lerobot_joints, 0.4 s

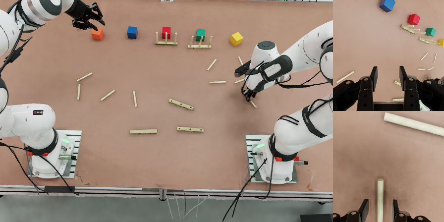R joints 13 -2 4 -165 -9 152 -11, 277 -447 28, -18 -12 -98, 58 -81 0, 38. L joints 8 -22 -23 -139 -43 128 -10, 456 294 331, 17 -47 -87, 29 -82 50, 40. Camera -315 0 1169, 40 -1 -91, 2 -100 2
{"right_j1.pos": 12.8, "right_j2.pos": -2.0, "right_j3.pos": 3.5, "right_j4.pos": -165.5, "right_j5.pos": -9.1, "right_j6.pos": 151.7, "right_j7.pos": -11.4, "right_grip.pos": 43, "left_j1.pos": 8.3, "left_j2.pos": -22.3, "left_j3.pos": -23.5, "left_j4.pos": -138.5, "left_j5.pos": -43.0, "left_j6.pos": 128.0, "left_j7.pos": -10.4, "left_grip.pos": 46}

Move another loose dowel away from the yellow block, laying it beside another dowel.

{"right_j1.pos": 12.9, "right_j2.pos": 1.1, "right_j3.pos": 3.7, "right_j4.pos": -164.2, "right_j5.pos": -9.7, "right_j6.pos": 153.6, "right_j7.pos": -9.1, "right_grip.pos": 44, "left_j1.pos": 8.3, "left_j2.pos": -22.3, "left_j3.pos": -23.5, "left_j4.pos": -138.5, "left_j5.pos": -43.0, "left_j6.pos": 128.0, "left_j7.pos": -10.4, "left_grip.pos": 46}
